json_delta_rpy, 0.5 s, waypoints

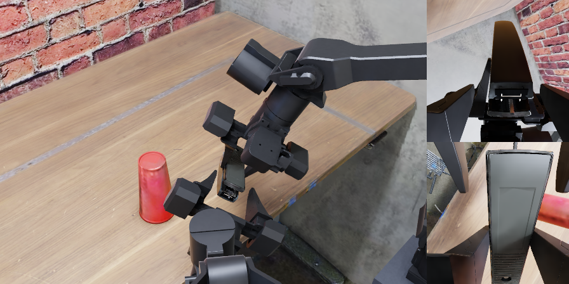R 324 -84 157, 32 33 -89, 74 50 46, 33. L 292 -42 167, 57 -82 0, 74 52 42, 65. Camera -78 359 724, 55 -53 -65, -69 -72 0

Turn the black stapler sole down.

{"right": {"position": {"x": 0.4, "y": -0.1, "z": 0.2}, "rotation": {"roll": 0.0, "pitch": -0.1, "yaw": -0.1}, "grip": 0.00}, "left": {"position": {"x": 3.5, "y": -5.4, "z": -0.3}, "rotation": {"roll": -0.2, "pitch": -0.2, "yaw": -0.1}, "grip": 0.27}}
